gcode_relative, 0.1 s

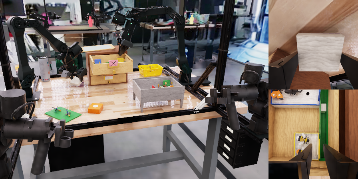R 85 -69 203, 0 38 -93, 100 -1 0, 16. L 178 186 36, 33 -29 -90, 67 74 0, 66. Camera -1255 228 503, 90 -26 -36, -27 -96 0

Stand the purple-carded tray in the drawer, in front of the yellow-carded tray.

T1 G91 G1 X-6.4 Y-0.9 Z1.6 A2.0 B-0.7 C0.1 S16.4
T2 G91 G1 X-0.1 Y-1.2 Z12.9 A-0.5 B0.0 C0.1 S55.3
